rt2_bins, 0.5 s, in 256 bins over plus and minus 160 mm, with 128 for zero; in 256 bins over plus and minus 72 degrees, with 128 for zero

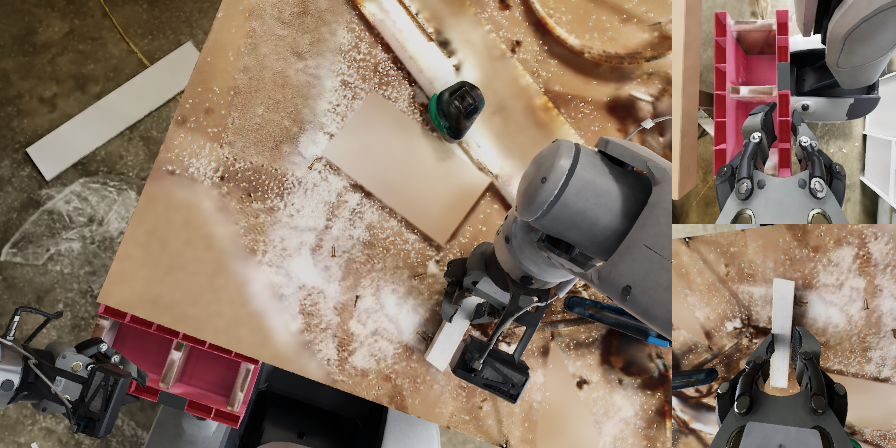R 281 -81 23, -49 6 -87, 12 99 0, 23. L 58 264 -42, -1 -71 -71, -100 -1 2, 18. Camera 288 98 713, 5 -1 -100, 32 -95 3

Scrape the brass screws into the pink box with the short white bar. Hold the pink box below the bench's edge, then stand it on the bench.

0 137 176 128 128 128 128 255 145 75 129 128 128 128 255
